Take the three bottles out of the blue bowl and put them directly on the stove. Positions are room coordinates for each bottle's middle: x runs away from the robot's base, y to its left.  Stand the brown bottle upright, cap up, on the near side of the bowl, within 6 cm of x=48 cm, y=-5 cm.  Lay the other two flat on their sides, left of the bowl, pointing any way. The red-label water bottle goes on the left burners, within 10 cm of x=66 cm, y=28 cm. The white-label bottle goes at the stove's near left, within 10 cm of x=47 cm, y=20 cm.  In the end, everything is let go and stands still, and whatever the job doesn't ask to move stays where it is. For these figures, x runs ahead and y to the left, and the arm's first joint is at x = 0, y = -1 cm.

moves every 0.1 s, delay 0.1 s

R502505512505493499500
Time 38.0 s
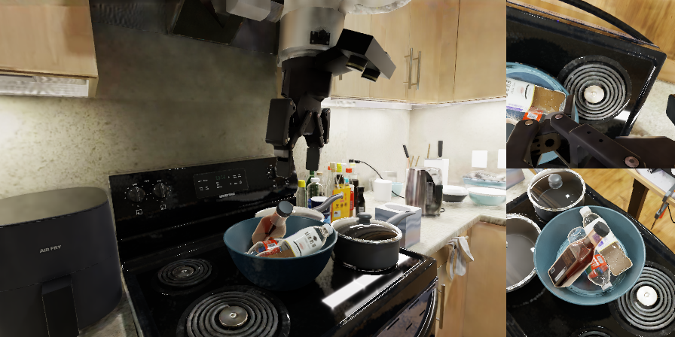C508 R515517345491600502438496422088e623445278

R504510525511486498500
R506516541518478496500
R509522550522473495500
R511525555524471494500
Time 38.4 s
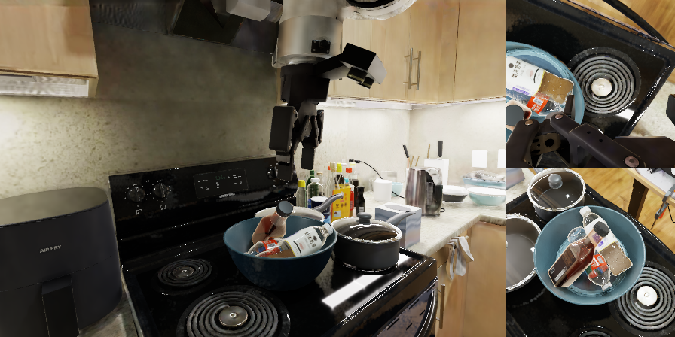C508 R516519354492599514452508413088e622445279

R513526557525469494500
R514525557526468494500
R515524557526468494500
R514525557526468494500
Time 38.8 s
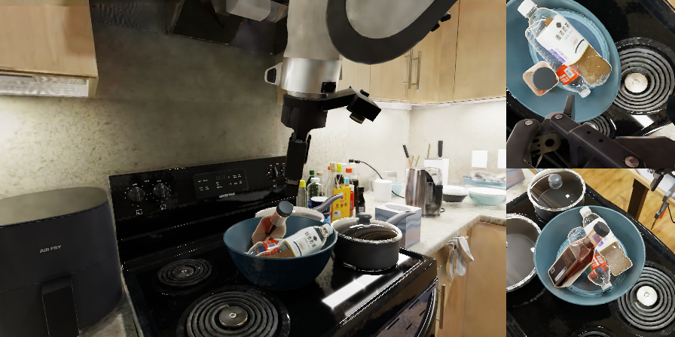C508 R517526371489593536481534408088e621445281

R514526558525469494500
R510528555525469493500
R507529550525468493500
R502528538522471494500
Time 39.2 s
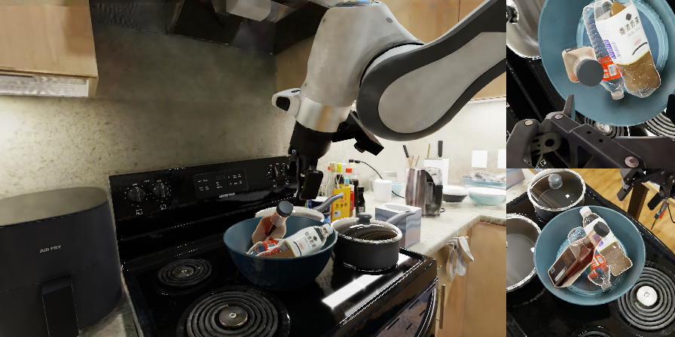C508 R520533389480581555511558419088e619445284

R499526528519474494500
R498517515512483497500
R497508505506491499500
R497501500502496500500
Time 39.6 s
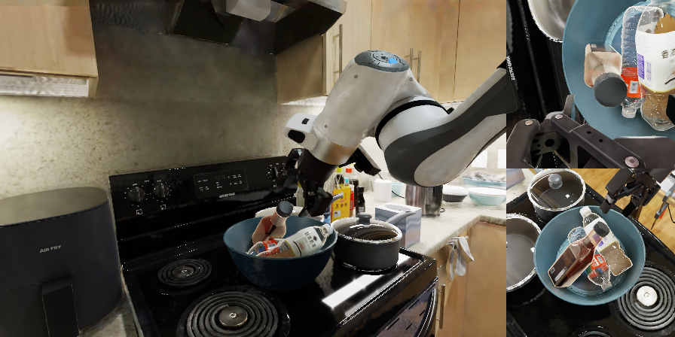C508 R520541396472573562531568433088e615445290

R497496499
R498495500
R499495501
R500495502
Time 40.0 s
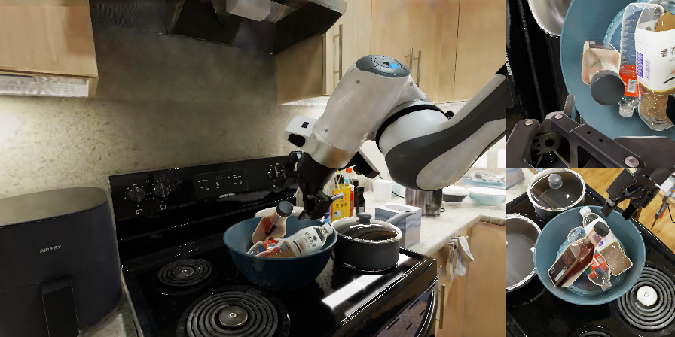C508 R519541395471573562531568434088e615445290

R501495502
R501496502
R501496501
R501497501
R501497501
R501497501
R502497502
R502497502
R502497501
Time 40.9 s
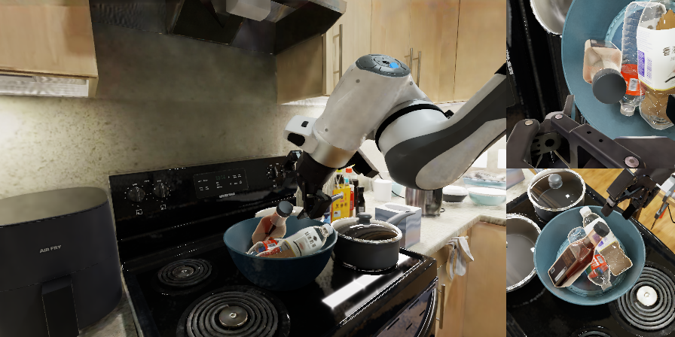C508 R519541395471573562531568434088e615445290

R501497501
R501497500
R501497501
R501497501
R501497501
R501497501
R501497501
R501497501
R502498500
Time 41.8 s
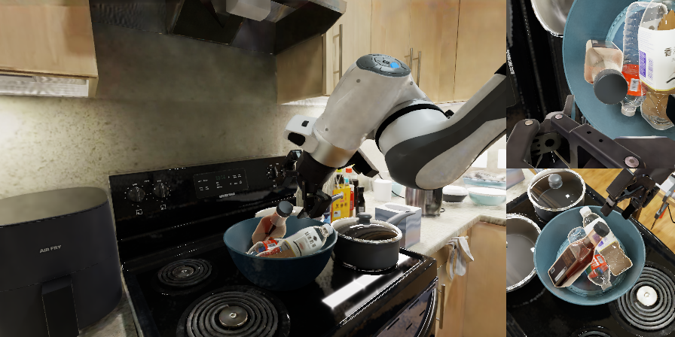C508 R519540396471573562531569434088e615445290

R501499500
hold
hold
hold
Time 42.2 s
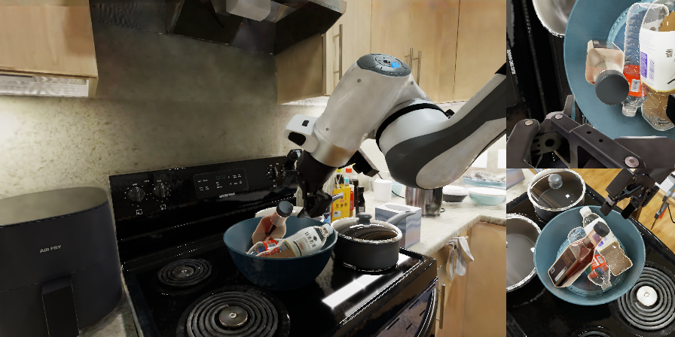C508 R519540396471573562532569435088e614445291

R497506506500501501490
R493514513500502501490
R490521519500502501484
R486527524499502501492
R484529525498501501486
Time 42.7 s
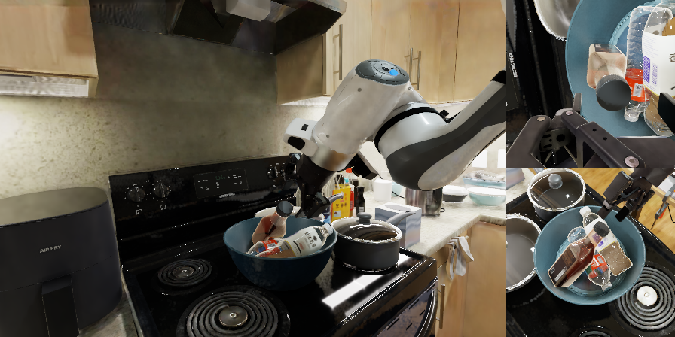C508 R519543399472571564531570436069e612446294

R483528524498501501493
R485520518498501501495
R488513511
R491507506499500501460
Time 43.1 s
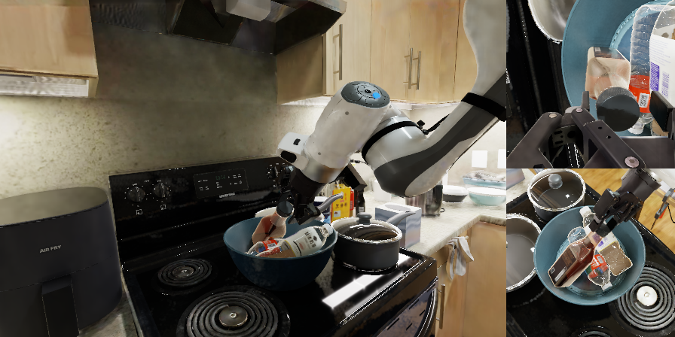C508 R516549404472572563531569435062e609448301

R494504503499500501460
R496503502499501501460
R496503501499501501460
R497504501499501501460
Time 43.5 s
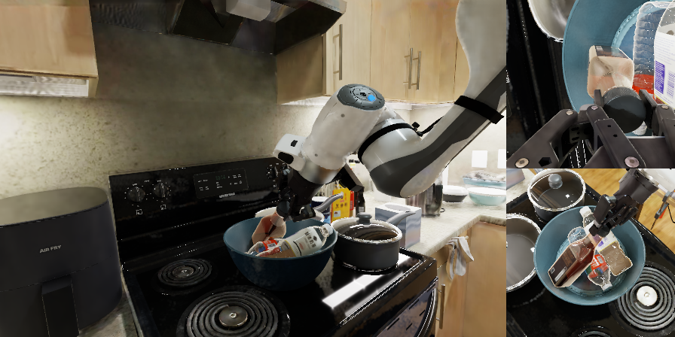C508 R515549405472572563531569435040e608448303

R497504501499501501460
R497504501499501501460
R497504501
R497504501
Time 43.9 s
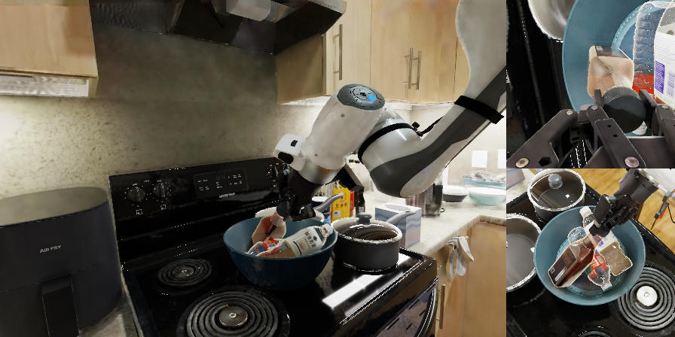C508 R515549405472572563530569435040e608448303

R497504501
R497504501
R498490499
R500476496
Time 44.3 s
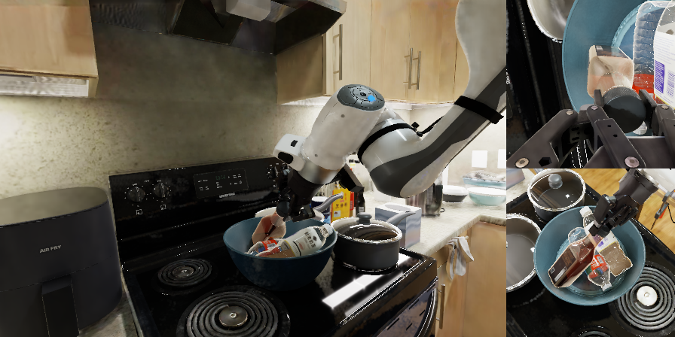C508 R515549405472572563529569434040e608448302

R502455491
R506435485500499499490
R512419479498499496490
R516427477498499495490
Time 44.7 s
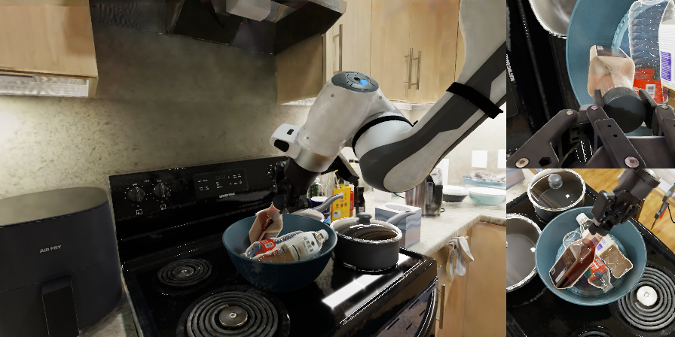C508 R513540405471575560528566431040e610447298

R521422469494498493490
R522429468491498494490
R521433470490498494490
R514449478493497496490
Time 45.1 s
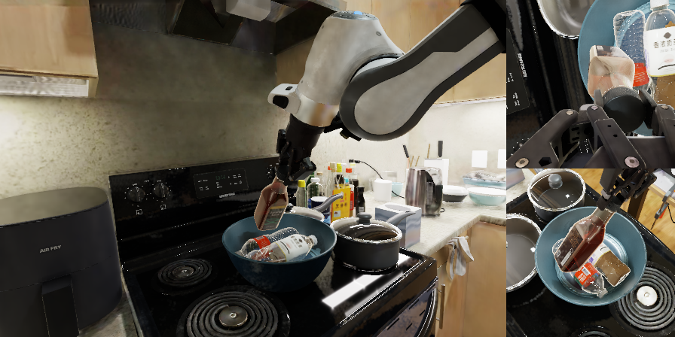C508 R517521398477581555531559426040e616445287

R508466484496497498490
R504482490497497500490
R503490492498497500490
R503491493498497500490
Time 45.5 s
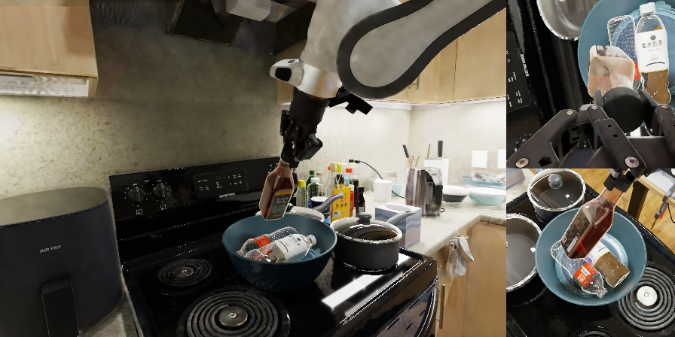C508 R519515396479582553532557424040e620445284

R502491493498496500490
R502490493498496500490
R502490493498496501490
R502489493498497501490
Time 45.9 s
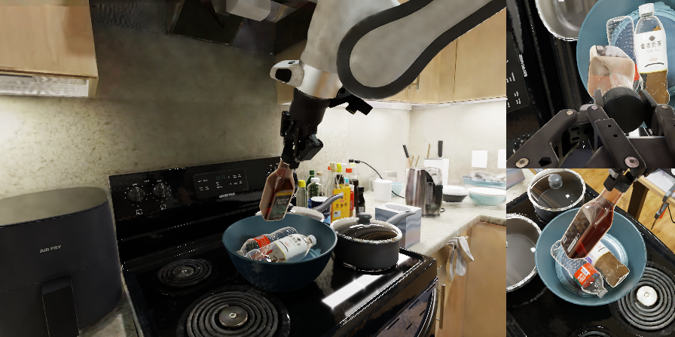C508 R519515396479582553533557424040e620445284

R501489493499497501490
R501489493499497501490
R501489493499497501490
R511481492496495499490
R520473491493493497490
R537457490488490494490
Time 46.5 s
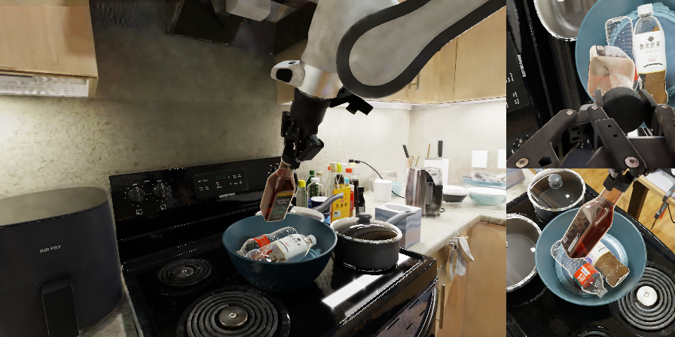C508 R521515396480584550534554423040e621445283

R549443488486488492490
R560434485483486491490
R565433482481484491490
R568440480478482490490
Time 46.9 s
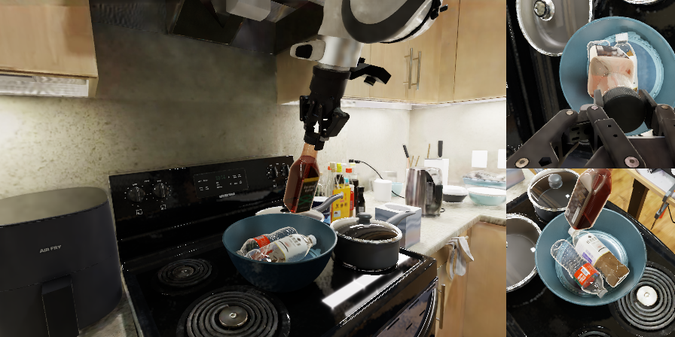C508 R539502396488593536545537419040e625445282

R569449480475480490490
R566470482474480490490
R563487485474480490490
R536519490481484494490
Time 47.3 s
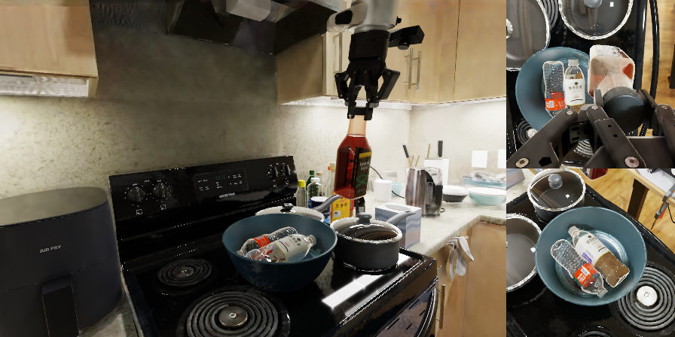C508 R565492393499599512559510420040e627445284

R512545494487488499490
R492563494492491502490
R483574492495492504490
R481576491497493506490
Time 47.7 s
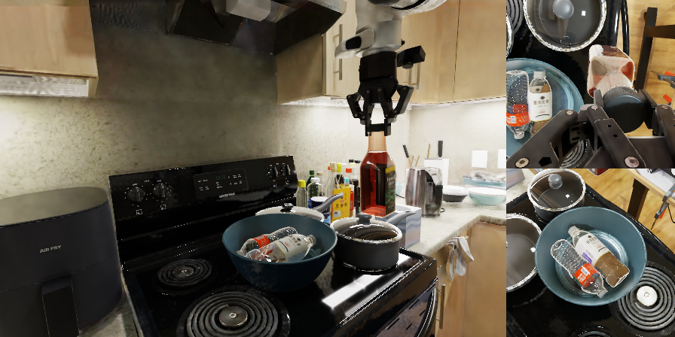C508 R569508395505600503563499423040e625445289

R481575490498494506490
R482571488498495507490
R483567488499495507490
R485554488499496507490
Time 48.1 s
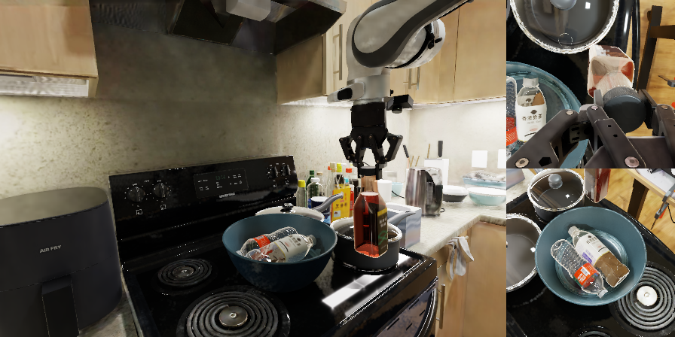C508 R566533396505600502565498424040e622445292

R488542489499496506490
R490529489498496506490
R490520489499497506490
R491515489499497507490
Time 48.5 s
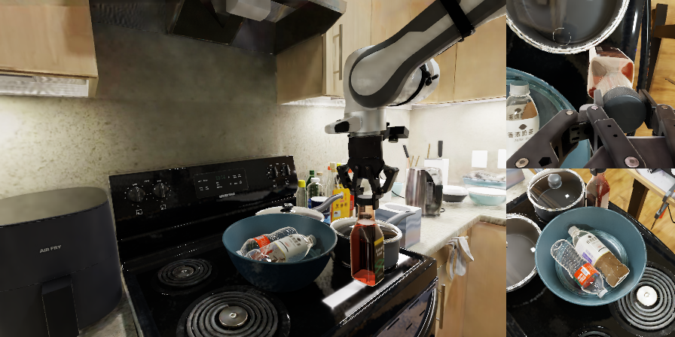C508 R565547396505600502565498424040e619445295

R491513489499497507490
R492507489498497506490
R493505488498497506490
R493505488498497506490
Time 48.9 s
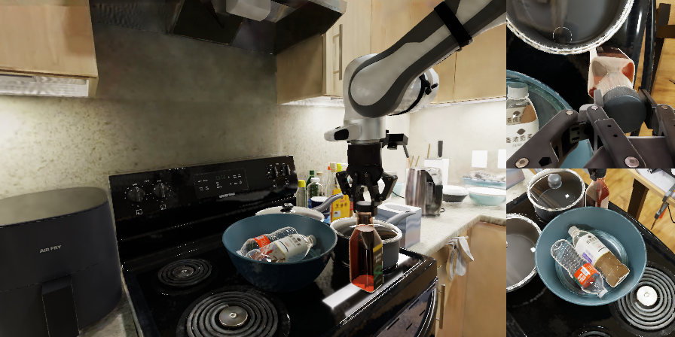C508 R565549396505600503566499425040e619445295

R493505488498497506490
R493505488498497506490
R493505488498497506490
R493505488498497505490
R493505488498497505490
R493505488498498505490
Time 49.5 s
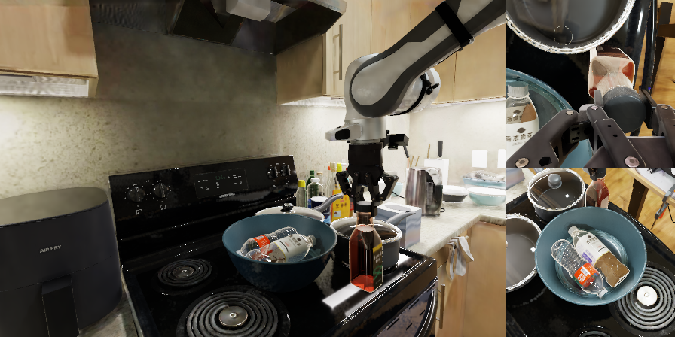C508 R565549396504600503566499425040e619445295

R493504488498498505490
R493504488498498505520
R493504488498498505520
R493504489498498504520
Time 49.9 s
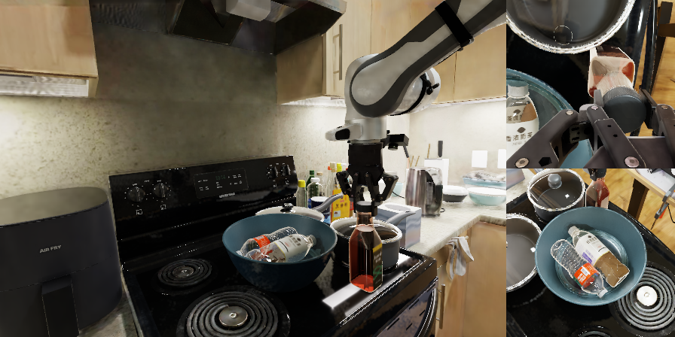C508 R564549396503600503566500425047e619445295

R494502489498497504513
R497489491499498503514
R499477492499498502510
R490465494499500502525
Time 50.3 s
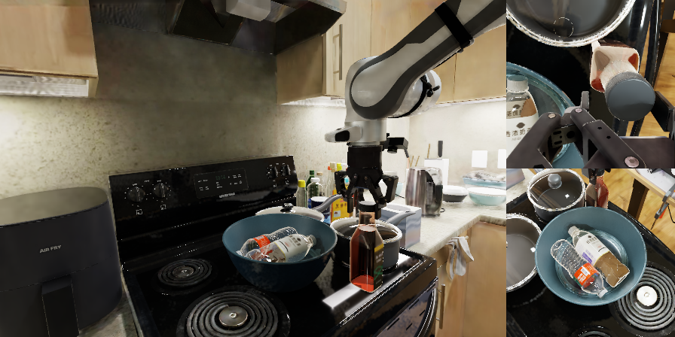C508 R563550395501600502566501425070e619445295

R481457495498502501518
R460472498497504500516
R442491501497505500506
R429512504496506499500
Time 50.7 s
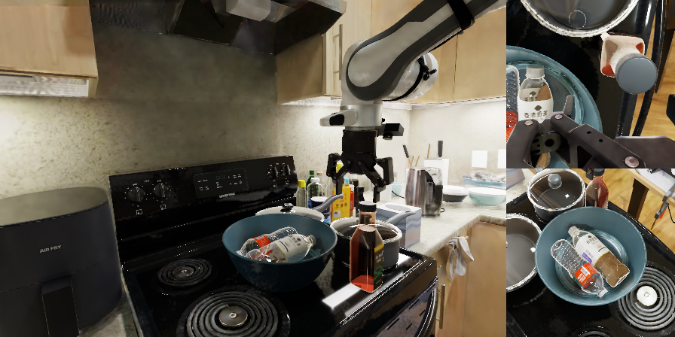C508 R555541396498600504565505424088e617446296

R424525508496507498500
R422531513496507497500
R422532517497507498500
R428533517498507498500
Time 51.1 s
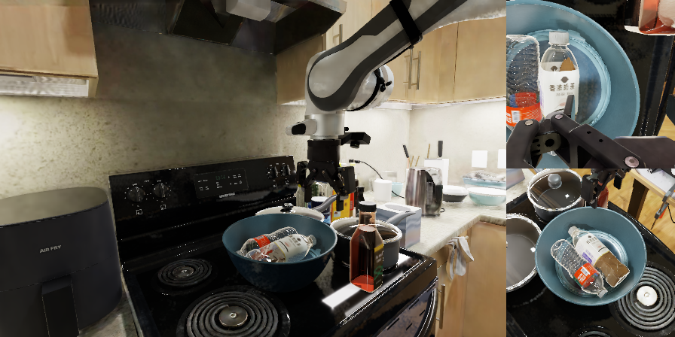C508 R533549396500600502561502421088e606449304

R435533517498507499500
R454530513498505499500
R469527510498504500500
R483516506498503500500
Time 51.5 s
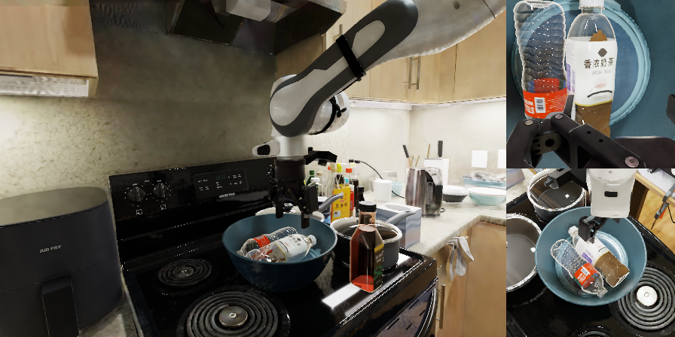C508 R518559400501600502558501418088e595455313

R490506503
R493498501
R495495499
R496495498
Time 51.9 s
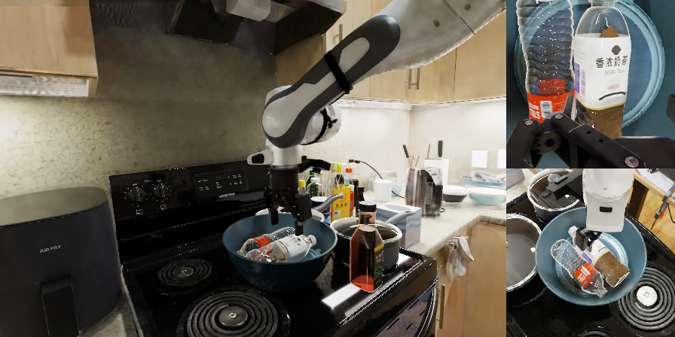C508 R517562401501600502557501418088e592457315

R497497498
R497497497
R497497497
R497497497
R497497497
R497498497
R498498497
R499499497
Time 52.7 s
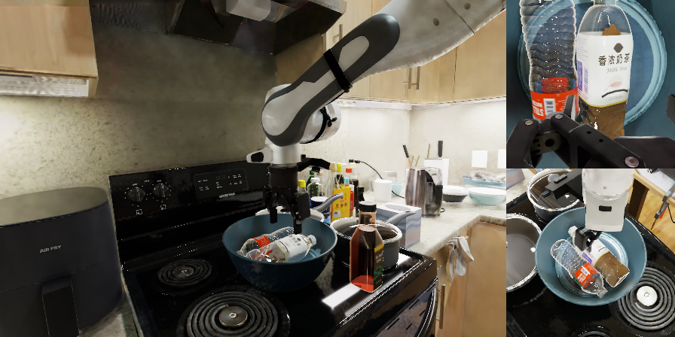C508 R516561401500600502556501417088e592457315

R499499497
R499500497
R500500497
R500500497
R500500497
R500500497
R501500497
R501500498
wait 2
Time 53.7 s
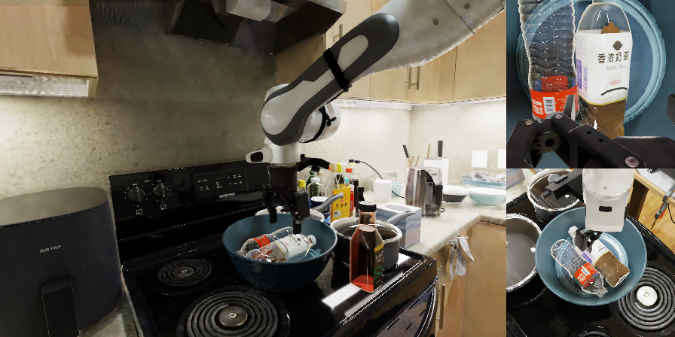C508 R516561401500600501556501417088e592457315

hold
R501512499
R502524500498501501500
R502535500
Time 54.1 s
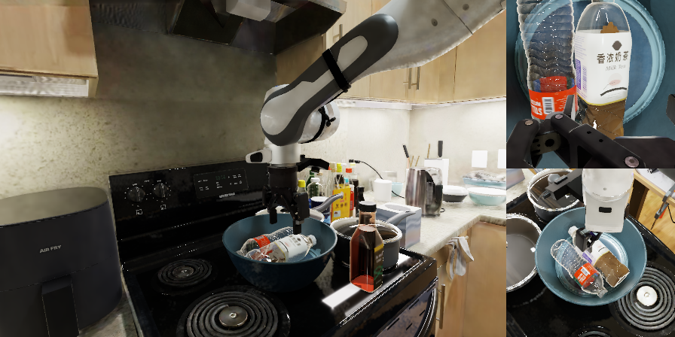C508 R516563400501600500556499417088e591458316

R502541502
R502541503
R502538501501499503500
R502532500501499503500
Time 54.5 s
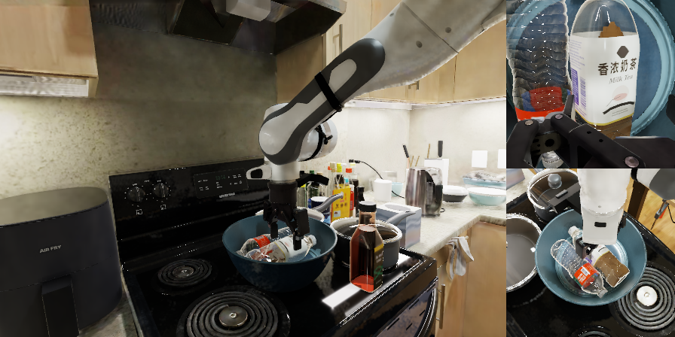C508 R516574401501600498554497416088e588461319

R502527500502498503500
R500517504502498503483
R498511507502498502483
R498508507501498502460
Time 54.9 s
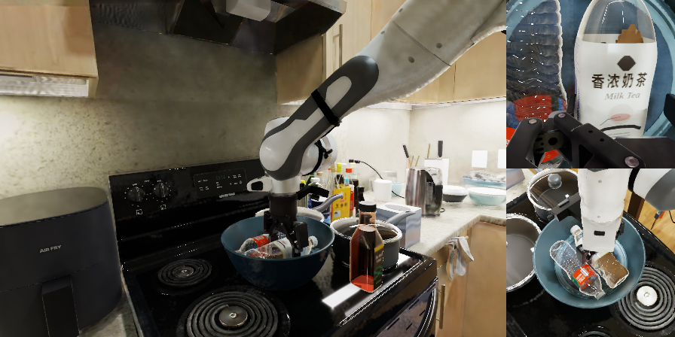C508 R516580401500600498553498416074e586462320

R499505506501497502460
R498503505501497502460
R499503504501497502460
R500503503501497502460
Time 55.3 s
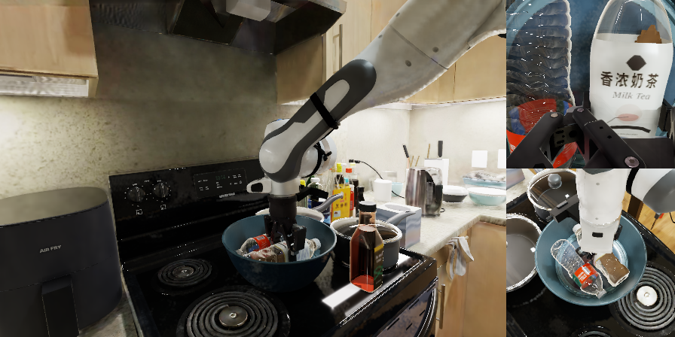C508 R515580402500600498553498415059e586463321

R500503503501497502460
R500503503501497502460
R500503503501497502490
R500503503501497502490
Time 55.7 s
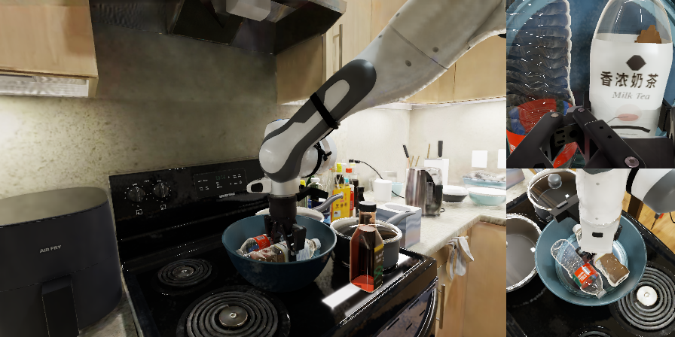C508 R515580402500600498554498416059e586463321

R500503502
R500503501
R500493500
R500482500
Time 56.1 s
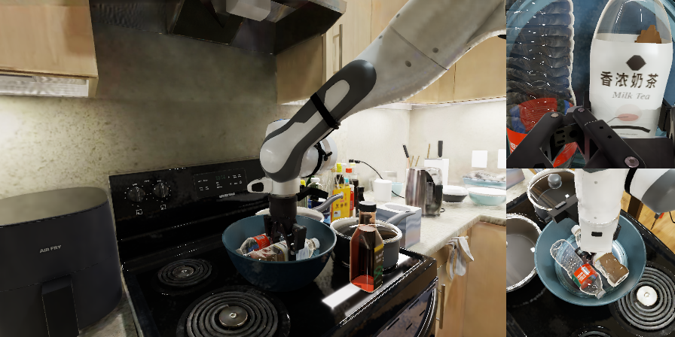C508 R515580403499600498555499417059e586463321

R501463500
R501444499
R503427497
R505418495
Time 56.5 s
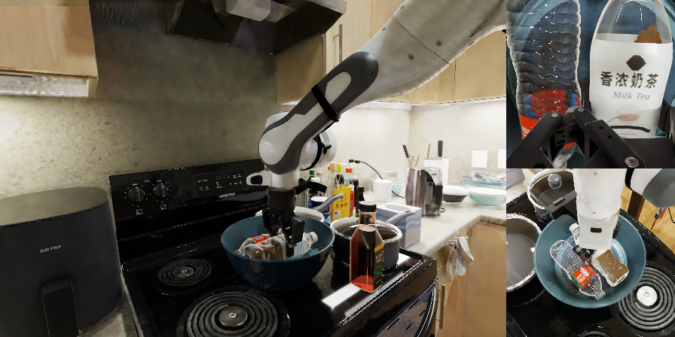C508 R514571404497600499555501417059e588461320

R507425494
R508437495
R508460495
R508478496500500497490
